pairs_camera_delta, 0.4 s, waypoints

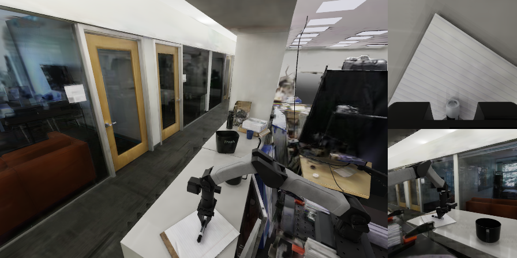R 48 453 734, 0 92 40, 93 14 -33, 14. Camera 728, 2 -92 -39

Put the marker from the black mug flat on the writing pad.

position x=-6 y=+3 z=-7 rotation rx=-0.7 ry=-0.7 rz=+1.0 grip=-14
